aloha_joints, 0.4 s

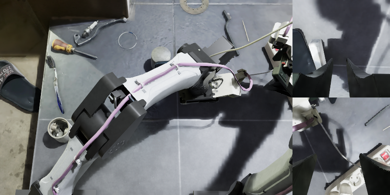R joints -32 108 88 -79 -43 -102, 325 -325 136, 27 64 -72, 92 -39 0, 86. L joints -50 133 105 -52 7 38, 297 -120 17, 2 -21 -98, -100 -3 -1, 26. Camera -2 -6 848, 34 1 -94, 1 -100 0
[-0.875, 2.323, 1.837, -0.914, 0.120, 0.663, 0.30, -0.557, 1.879, 1.536, -1.377, -0.753, -1.788, 0.99]

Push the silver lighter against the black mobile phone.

[-0.836, 2.361, 1.913, -0.953, 0.124, 0.675, 0.30, -0.557, 1.879, 1.536, -1.377, -0.753, -1.788, 1.00]
